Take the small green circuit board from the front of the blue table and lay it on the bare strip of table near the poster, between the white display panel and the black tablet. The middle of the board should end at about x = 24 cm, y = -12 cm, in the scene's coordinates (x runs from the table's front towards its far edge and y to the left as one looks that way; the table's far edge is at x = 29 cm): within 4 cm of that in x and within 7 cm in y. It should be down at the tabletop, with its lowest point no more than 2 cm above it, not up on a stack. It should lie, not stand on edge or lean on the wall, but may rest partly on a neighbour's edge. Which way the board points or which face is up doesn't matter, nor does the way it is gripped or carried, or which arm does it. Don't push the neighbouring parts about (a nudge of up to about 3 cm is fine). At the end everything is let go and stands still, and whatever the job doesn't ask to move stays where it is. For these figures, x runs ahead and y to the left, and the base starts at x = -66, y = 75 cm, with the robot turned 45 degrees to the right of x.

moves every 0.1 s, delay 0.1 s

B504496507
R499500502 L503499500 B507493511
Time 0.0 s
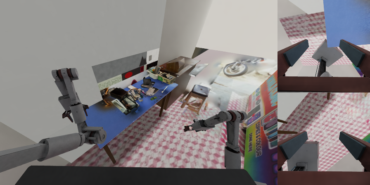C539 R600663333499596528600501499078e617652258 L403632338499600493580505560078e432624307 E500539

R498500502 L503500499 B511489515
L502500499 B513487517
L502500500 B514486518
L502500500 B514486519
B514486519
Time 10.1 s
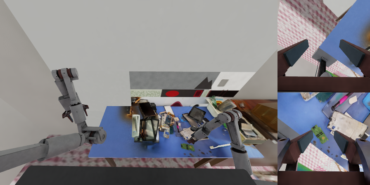C539 R598670319495599511570495571055e633647254 L403632338499600493580505560078e432624307 E500539

R501529491494466494500e524489500
R502526494495474495500e518491502
R502521496496481496500
R501514498498490498500
R501509499499497499500
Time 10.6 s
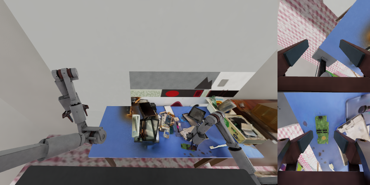C539 R599683316501600500527499596055e642643254 L403632338499600493580505560078e432624307 E500539

R500505500
R500501500
hold
hold
R500504499
R499508499
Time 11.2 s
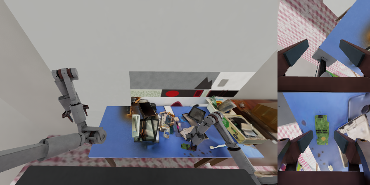C539 R599685316501600500526500597055e642643253 L403632338499600493580505560078e432624307 E500539

R499510499
R499511498
R499510498
R500508499
R500505500
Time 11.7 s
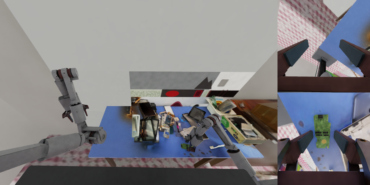C539 R598689315501600500526500597055e642644251 L403632338499600493580505560078e432624307 E500539

R500504500
R500502500
hold
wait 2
R500500499501500500493
R501499499501500500493
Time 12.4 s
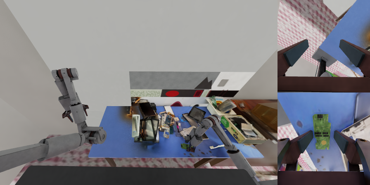C539 R598691316501600500526499597055e642644250 L403632338499600493580505560078e432624307 E500539

R500499499500500500487
R500499500500500500491
R500499500501500500491
R500500500501500500494
R500501500500500500487
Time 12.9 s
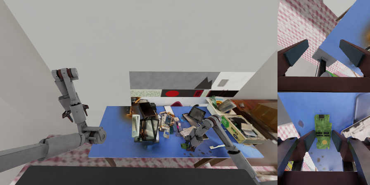C539 R598690315501600501524499597043e642644250 L403632338499600493580505560078e432624307 E500539

R500501500500500500488
R500501500500500500489
R500500500500500500489
R500500500500500500489
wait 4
R501495501
R501489502
R501483506501502500490
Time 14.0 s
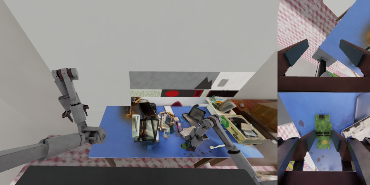C539 R598689315501600500524499597041e642644251 L403632338499600493580505560078e432624307 E500539

R501479510501504501490
R502477517501508501490
R503477522501511501490
R503479529502514501490
R504481534502517501490
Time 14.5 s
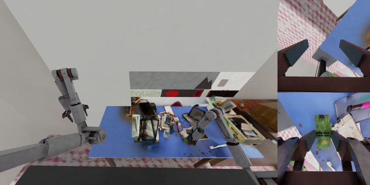C539 R600678323500600501538499593041e640643260 L403632338499600493580505560078e432624307 E500539

R504484538502519501490
R505486540502521501490
R506488544502523502490
R506491546502524502490
R506493548502524502490
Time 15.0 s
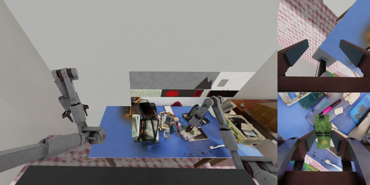C539 R604671343500600504571497571041e632640275 L403632338499600493580505560078e432624307 E500539

R506495549502524502490
R507497549502524501490
R507499549502523501490
R506501549502522502490
R506503548501521502490
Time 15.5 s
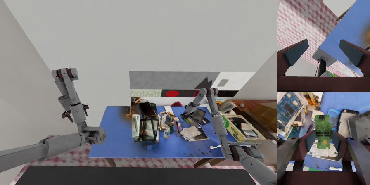C538 R608671371500600508596498528041e623633292 L403632338499600493580505560078e432624307 E500539

R506506548501518501490
R506508548501516501490
R506512546501514501490
R506515545501511501490
R505518535501506501490
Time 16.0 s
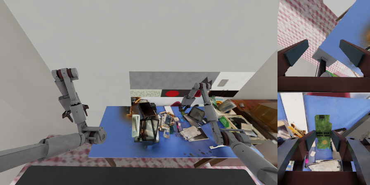C538 R612676394501600509600499501041e617624304 L403632338499600493580505560078e432624307 E500539

R504518527500503500490
R502515516
R500509508
R500505503
hold
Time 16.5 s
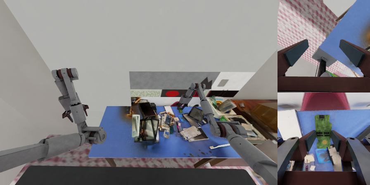C538 R614683404501600509600499496041e614617311 L403632338499600493580505560078e432624307 E500539

hold
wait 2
R500503502
R500507505
R500509506
R500510506
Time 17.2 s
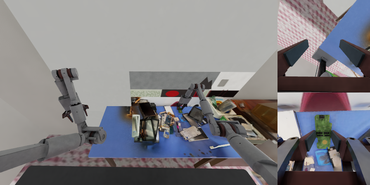C538 R614686406501600510600499496041e614617311 L403632338499600493580505560078e432624307 E500539

R500508504
R500506501
R500505500
R500503500
hold
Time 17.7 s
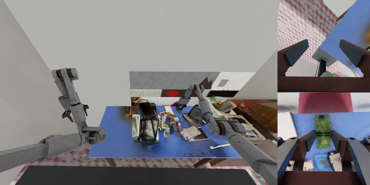C538 R614688407501600510600499496041e613616312 L403632338499600493580505560078e432624307 E500539

hold
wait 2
R500501501501500500515
R499502501500499500515
R499497499500500500516
R500490500500500500507
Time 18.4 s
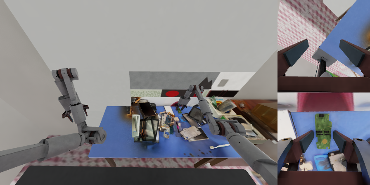C538 R614689407501600510600499497053e613616312 L403632338499600493580505560078e432624307 E500539

R500479498500500500510
R500470495501500500508
R501464489501500500512
R501461482500500500508
R501466480501500500512
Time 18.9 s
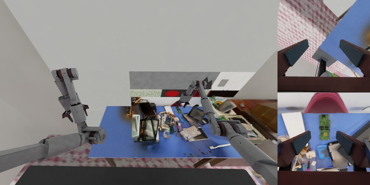C538 R613675403501600510600499498067e614617311 L403632338499600493580505560078e432624307 E500539

R501473480501500500508e500512491
R501484484500500500507e497509493
R499491490
R500497495
hold
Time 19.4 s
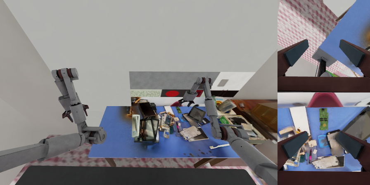C538 R613665395501600510600499497076e616620308 L403632338499600493580505560078e432624307 E500539

hold
hold
hold
hold
hold
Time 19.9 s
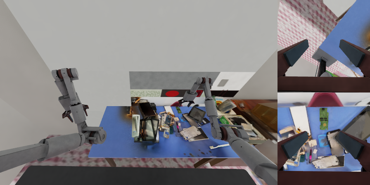C538 R613665395501600510600499497076e616620308 L403632338499600493580505560078e432624307 E500539

hold
hold
hold
hold
hold
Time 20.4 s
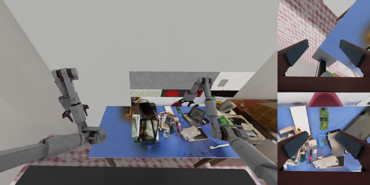C538 R613665395501600510600499497076e616620308 L403632338499600493580505560078e432624307 E500539

hold
hold
hold
hold
hold
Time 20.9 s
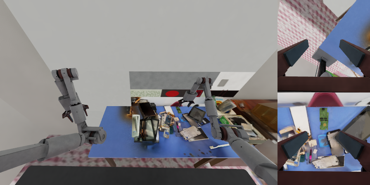C538 R613665395501600510600499497076e616620308 L403632338499600493580505560078e432624307 E500539

done
